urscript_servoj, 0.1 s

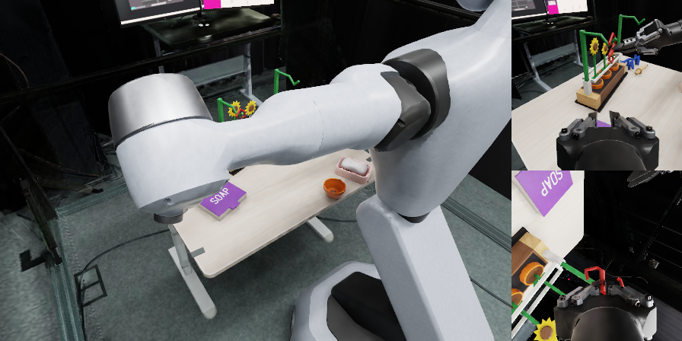R joints -21 65 -49 111 -79 -27 -40, 489 165 255, 75 61 -26, -13 52 85, 9. L joints 44 14 35 -108 -69 -22 23, 389 331 212, 59 -62 -52, -72 -69 -1, 22. Camera -252 611 825, 62 -41 -67, -56 -83 -1
servoj([-0.3620, 1.1348, -0.8503, 1.9403, -1.3870, -0.4660, -0.6960]) # right
rq_move(229) # right
servoj([0.7608, 0.2386, 0.6160, -1.8843, -1.1984, -0.3898, 0.3985]) # left
rq_move(192) # left

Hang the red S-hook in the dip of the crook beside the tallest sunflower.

servoj([-0.4141, 1.1520, -0.7974, 1.9158, -1.4126, -0.4167, -0.6833]) # right
rq_move(255) # right
rq_move(190) # left
